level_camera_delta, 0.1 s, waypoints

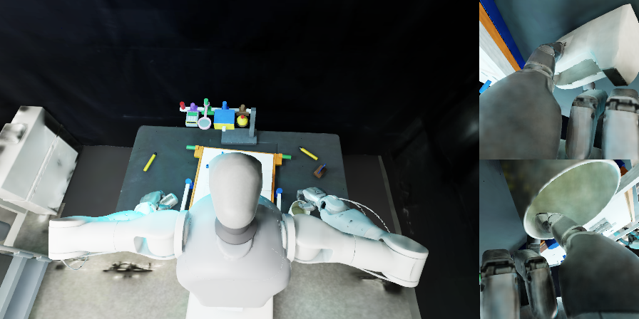R 291 1206 417, -34 94 1, -4 0 -100, 2, tips -39 -91 193, -39 -99 193, -24 -78 97, -3 -79 92, 16 -86 81. L -358 1250 427, 28 95 13, -61 7 79, 43, tips -48 73 196, -47 127 197, -24 80 99, -4 81 93, 14 86 82. Camera 1281, 1 88 47, 100 -1 0

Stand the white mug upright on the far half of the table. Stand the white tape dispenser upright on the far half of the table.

R501489501500501500498 L500489501500500500487
